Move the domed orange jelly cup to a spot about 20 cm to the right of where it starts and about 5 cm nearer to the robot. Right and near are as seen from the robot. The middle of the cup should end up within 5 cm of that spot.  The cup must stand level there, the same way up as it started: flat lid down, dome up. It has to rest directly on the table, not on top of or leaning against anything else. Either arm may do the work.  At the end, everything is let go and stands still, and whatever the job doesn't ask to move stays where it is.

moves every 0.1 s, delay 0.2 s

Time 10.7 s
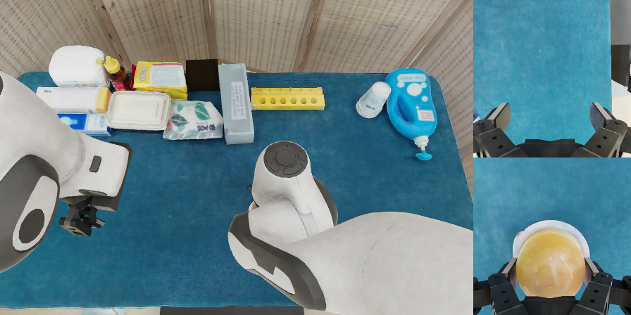C569 R523699291500600496488496401064e553552221 L444639285499600498488498401085e431553168

R539493494505500500490
R539496494505500500490
R540498493505499500490
R534497494505499500490
R528500496505499500490
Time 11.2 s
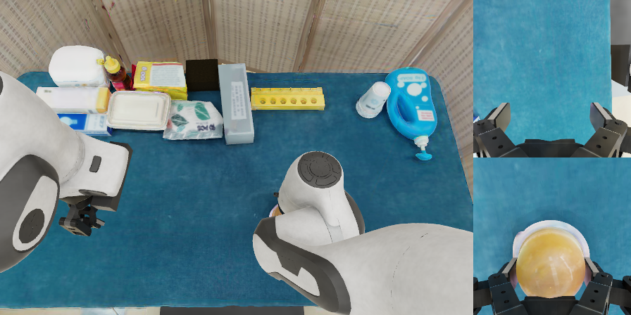C569 R537702287500600495488496401064e556551219 L444639285499600498488498401085e431553168

R521502498505499500490
R516504500505499500490
R513506502505499500490
R511507503504498500490
R509505504504498500490
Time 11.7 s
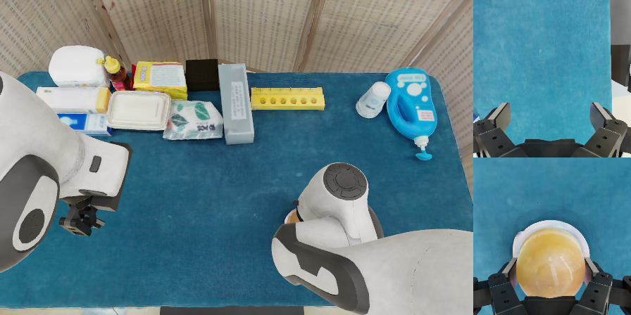C569 R546705284500600496487496401064e558551220 L444639285499600498488498401085e431553168

R507504505504498500490
R505504506504497499490
R504504507504497499490
R503505507504498499490
R502504507504499500490
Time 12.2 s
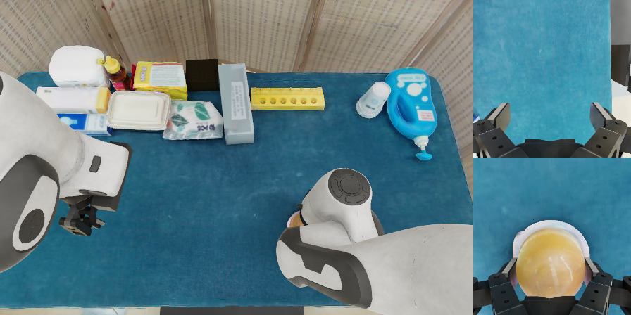C569 R548708283499600496488496401064e559552223 L444639285499600498488498401085e431553168

R501503506503500500490
R500503505
R500503505
R500503505
R500503505
R500503505
R500503505
R500503505
R500503505503500500521
R500502505503500500521
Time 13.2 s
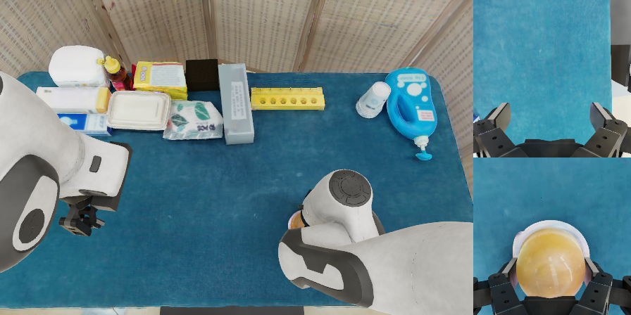C569 R549709284500600497489497401064e559553224 L444639285499600498488498401085e431553168

R500500505503500500521
R500498505503500500514
R501480506503500499500
R501462506503500499500
R501446506503500499500
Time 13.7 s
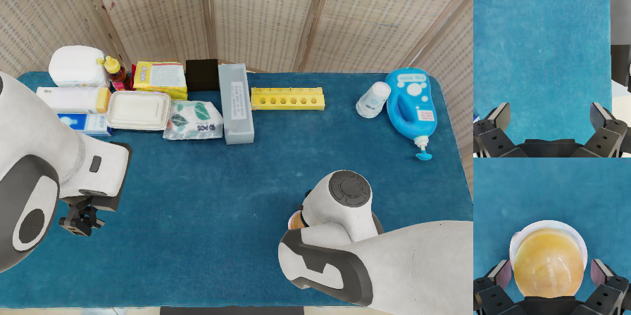C569 R549710283499600497489497401085e559552223 L444639285499600498488498401085e431553168

R501432506504499499500
R501432504504498499500
R502438501504498499500
R502454499504499499500
R501467498504499499500
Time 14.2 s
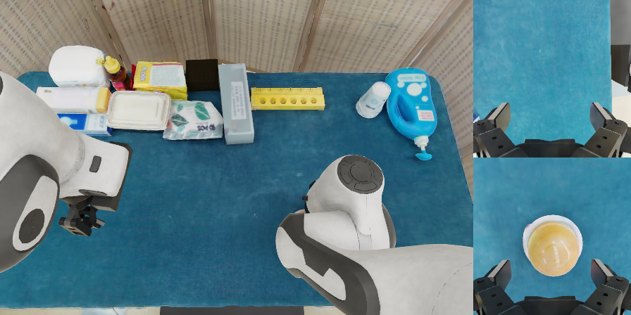C569 R549695285499600496488496401085e557548211 L444639285499600498488498401085e431553168

R499481497503499500500
R498489496
R497493497
R498493497
R498493498
